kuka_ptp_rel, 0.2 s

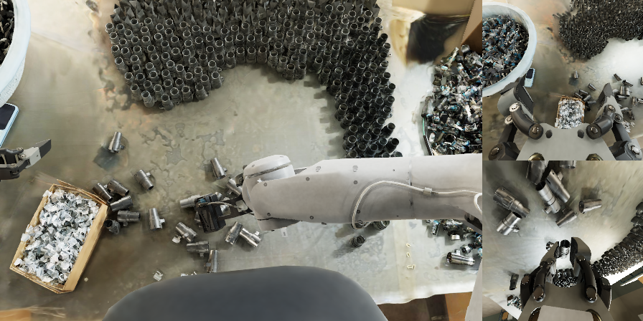R joints 16 -67 -31 -106 -28 -12 55, 399 -42 74, 28 11 -95, 92 26 30, 20. L joints 79 -54 -112 -125 37 -5 -76, 460 351 282, 80 -21 -57, -25 -97 1, 121. Camera 181 -8 935, 31 -2 -95, -6 -100 0

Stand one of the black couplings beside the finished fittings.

R: PTP_REL {A1 -1.49, A2 4.72, A3 0.25, A4 -0.66, A5 -2.81, A6 4.86, A7 -4.56}
R: GRIP(0.0)
